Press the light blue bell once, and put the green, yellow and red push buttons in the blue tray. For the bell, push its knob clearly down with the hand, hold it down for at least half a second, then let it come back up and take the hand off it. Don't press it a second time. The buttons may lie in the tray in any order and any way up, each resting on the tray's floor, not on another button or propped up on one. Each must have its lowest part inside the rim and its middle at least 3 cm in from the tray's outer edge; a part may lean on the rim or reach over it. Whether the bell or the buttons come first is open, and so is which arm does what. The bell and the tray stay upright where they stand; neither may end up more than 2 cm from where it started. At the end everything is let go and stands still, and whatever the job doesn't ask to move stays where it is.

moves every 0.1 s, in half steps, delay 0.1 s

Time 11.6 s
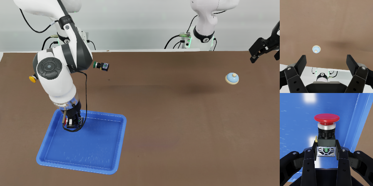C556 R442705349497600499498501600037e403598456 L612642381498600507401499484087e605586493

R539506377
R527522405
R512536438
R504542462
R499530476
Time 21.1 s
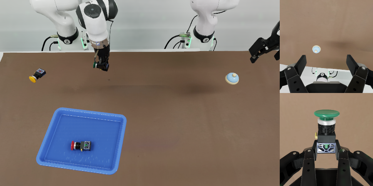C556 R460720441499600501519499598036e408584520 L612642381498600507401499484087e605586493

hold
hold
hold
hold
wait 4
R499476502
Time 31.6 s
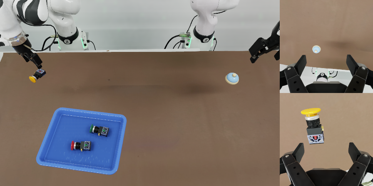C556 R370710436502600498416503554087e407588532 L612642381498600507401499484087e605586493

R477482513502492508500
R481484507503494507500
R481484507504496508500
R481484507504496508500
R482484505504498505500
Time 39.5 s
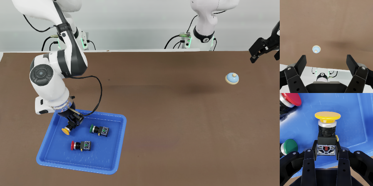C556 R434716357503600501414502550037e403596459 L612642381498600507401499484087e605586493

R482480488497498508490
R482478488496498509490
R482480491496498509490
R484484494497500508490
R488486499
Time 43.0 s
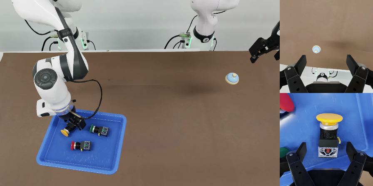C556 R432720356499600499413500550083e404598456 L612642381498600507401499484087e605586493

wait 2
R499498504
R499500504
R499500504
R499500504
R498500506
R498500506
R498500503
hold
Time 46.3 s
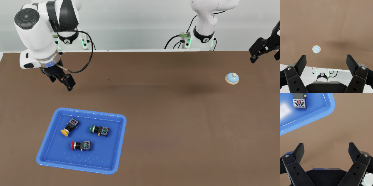C556 R424685384499600500413499550087e404583496 L612642381498600507401499484087e605586493

R503496502
R503498502
hold
hold
hold
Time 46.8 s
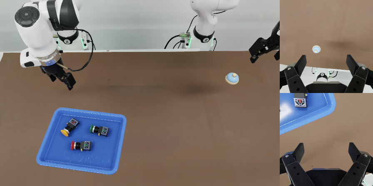C556 R424685385499600499413499549087e404583497 L612642381498600507401499484087e605586493

hold
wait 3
L504520515500500500460
L511542531498500499460
L519578558496500499460
L526604584494500498460
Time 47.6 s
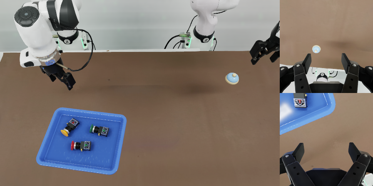C556 R424685385499600499413499550087e404583497 L613644381498600507401499484061e605585494

L533626613491500499460
L537638633489502498460
L539644644488502497473
L537648647486502496489
L533640638486502496500
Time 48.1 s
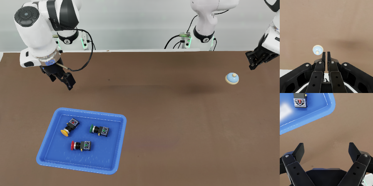C556 R424685385499600499413499550087e404583497 L618668396498600505402499483006e604584509

L530630628486504496500
L526612606489504495500
L522596589491504496500
L519588573492504497500
L519584561492502497500
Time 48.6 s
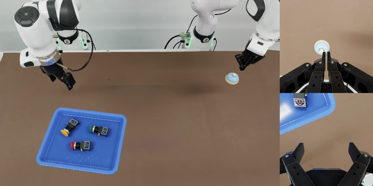C556 R424685385499600499413499550087e404583497 L623692415499600502401499483006e602585523

L519582554495502497500
L518582548495502497500
L514554536495504497500
L511532524495504497500
L510512514
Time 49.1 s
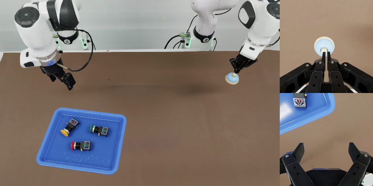C556 R424685385499600499413499550087e404583497 L624707423499600501401499483006e602585524

L512502508
L510498507
L510498507
L509498508
L504498508
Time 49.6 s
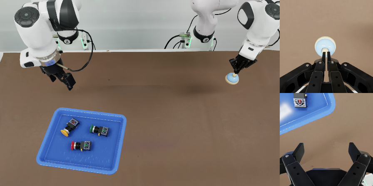C556 R424685385499600499413499550087e404583497 L625707423500600500401500484006e602585524

L503496507
L499496504
L499496502
hold
hold
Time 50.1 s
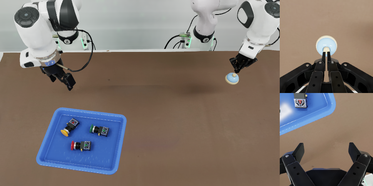C556 R424685384499600499413499550087e404583497 L625707424500600499401500484006e602585526

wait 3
L501508498
L501514498
L501522496
L501526496
L502530494
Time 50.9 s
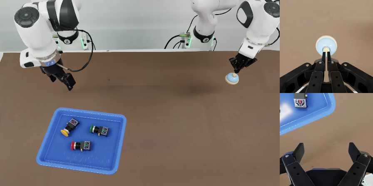C556 R424685384499600499413499550087e404583497 L625708424501600498401500485006e602585526

L503532492
L504534491
L505534489
L506536487
L506536487
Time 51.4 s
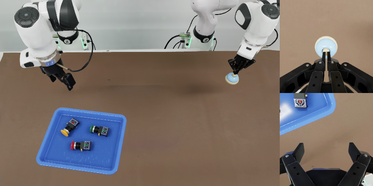C556 R424685384499600499413499550087e404583497 L625710424501600497401500485006e602585525

L505530489
L504526491
L504520491
L504518491
L504518491
L504518491
L504518491
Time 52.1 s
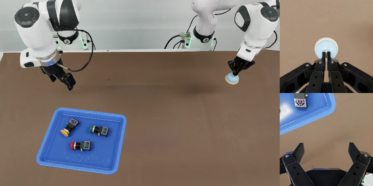C556 R425685384499600499413499550087e404583497 L625712423501600497401500484006e602585523

L503516492
L503512492
L501512496
L501512498
L500512500
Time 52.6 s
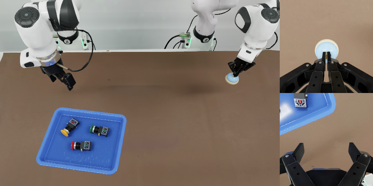C556 R424685384499600499413499550087e404583497 L626713422501600497401500484006e603585521

L500512500
L500512500
L500512500
L500512500
L500512500
L500512500
L500512500
L499490502
L498470503
L498438503503500502540
L498410506503500502540
L490380529502500501540
L482358555500500500540
L472360592499500502540
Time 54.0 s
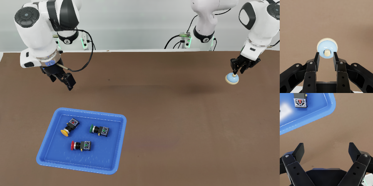C556 R424685384499600499413499550087e404583497 L626705422500600500401500484041e602586526

L466368616496500499540
L464394618496500499527
L466418612494500498513
L475452584495498497500
L481476557
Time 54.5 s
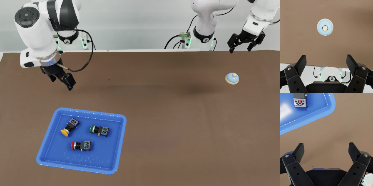C556 R424685384499600499413499550087e404583497 L622685436499600500401499485087e598594548

L487490537
L491496528
L492494523
L493492522
L494492520
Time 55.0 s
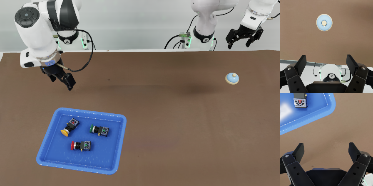C556 R424685384499600499413499550087e404583497 L621684440499600500401499485087e596598555

L494492516
L498494511
L498496506
hold
hold
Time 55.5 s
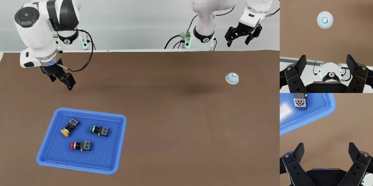C556 R424685384499600499413499550087e404583497 L621683443501600499401500484087e594600558

hold
L501502496
L501502496
L501502496
L501502496
L501502496
L501502496
L501502496
L501502496
L501502496
L501502496
L501500496
L501500496
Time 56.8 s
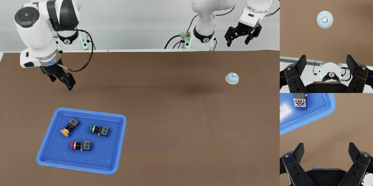C556 R424685384499600499413499550087e404583497 L621683443501600499401500484087e594600558

L499498494
L499496494
L499494494
L499496494
L499498497
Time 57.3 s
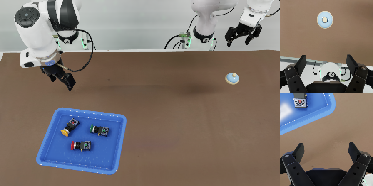C556 R424685384499600499413499550087e404583497 L621683443500600499401500484087e594600558

done
